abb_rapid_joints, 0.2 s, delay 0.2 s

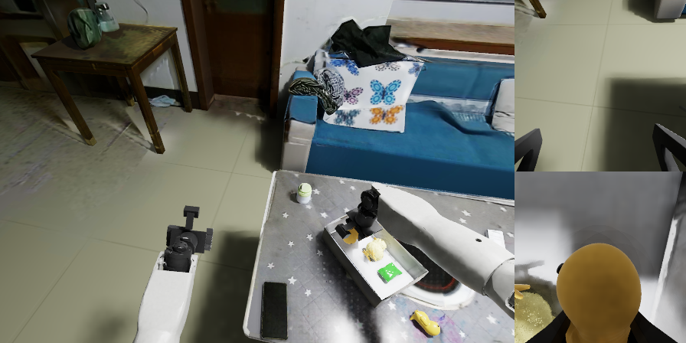R joints -42 -38 62 64 33 4 70, 627 -289 47, 0 0 -100, 90 45 0, 37. L joints -5 8 -1 -97 -1 41 0, 596 275 116, 77 7 -64, -3 -99 -15, 89. Torso joints -205. Base. Camera 158 61 856, 69 1 -72, 1 -100 0
T_ROB_R: MoveAbsJ [-41.6,-37.7,62.2,63.6,33.1,3.9,69.5], vmax, fine, tool0;
T_ROB_R: g_MoveTo 37.2;
T_ROB_L: MoveAbsJ [-5.4,8.2,-1.1,-96.8,-0.7,41.2,0.0], vmax, fine, tool0;
T_ROB_L: g_MoveTo 89.1;
Set_torso [-205.0];
Set_base [0.0,0.0,0.0];

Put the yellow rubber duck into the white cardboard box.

T_ROB_R: MoveAbsJ [-41.4,-36.9,62.4,61.7,33.4,4.7,68.2], vmax, fine, tool0;
T_ROB_R: g_MoveTo 55.3;
T_ROB_L: g_MoveTo 89.8;
Set_base [-0.1,0.0,0.0];
